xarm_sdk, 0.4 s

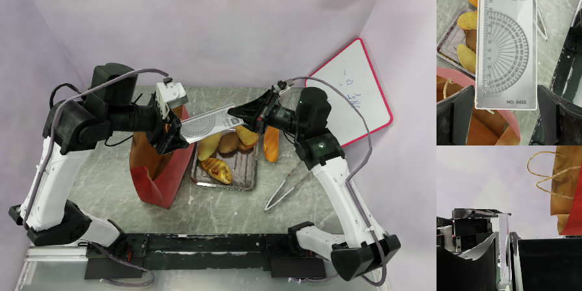R 255 -69 432, 48 87 -8, 1 -9 -100, 9. L 196 66 431, 32 -79 -52, -93 -38 0, 70. Camera -166 -12 971, 51 -3 -86, -1 -100 3
right.set_servo_cartesian([255.3, -69.2, 432.0, -94.5, -3.0, -28.4])
right.set_gripper_position(88)
left.set_servo_cartesian([196.1, 65.5, 431.2, 179.7, -59.0, -67.6])
left.set_gripper_position(685)

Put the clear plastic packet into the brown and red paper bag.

right.set_servo_cartesian([254.9, -68.8, 430.3, -94.6, -2.9, -28.2])
right.set_gripper_position(27)
left.set_servo_cartesian([197.2, 65.5, 431.1, 179.6, -59.0, -67.4])
left.set_gripper_position(847)
